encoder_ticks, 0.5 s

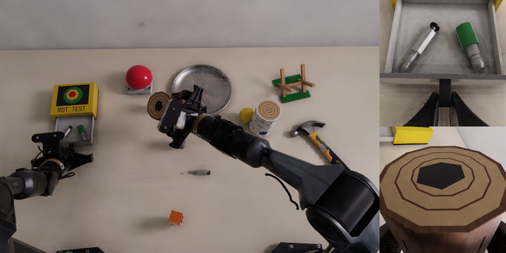R joints 35 106 -67 -25 -1 -10, 384 48 173, 61 57 -55, 79 -40 47, 70. L joints 13 103 -24 20 -22 -11, 324 357 24, 63 4 -78, 6 -100 0, 10. Camera 1 1 876, 43 0 -90, -2 -100 0
2442,3258,1286,1767,2039,1939,70,2197,3219,1773,2276,1802,1922,10

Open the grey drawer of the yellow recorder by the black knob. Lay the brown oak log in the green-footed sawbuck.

2367,3274,1193,1808,2146,1754,50,2197,3219,1773,2276,1802,1922,2
